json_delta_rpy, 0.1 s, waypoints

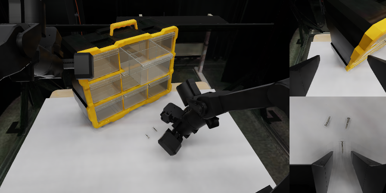R 302 -83 26, 32 37 -88, 75 -66 -1, 31. L 351 225 272, 77 0 -64, -1 -100 -1, 85. Camera -106 40 538, 78 -7 -62, -8 -100 0

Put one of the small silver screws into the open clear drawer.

{"right": {"position": {"x": 2.0, "y": 1.1, "z": -1.4}, "rotation": {"roll": 0.0, "pitch": 0.2, "yaw": -0.3}}}
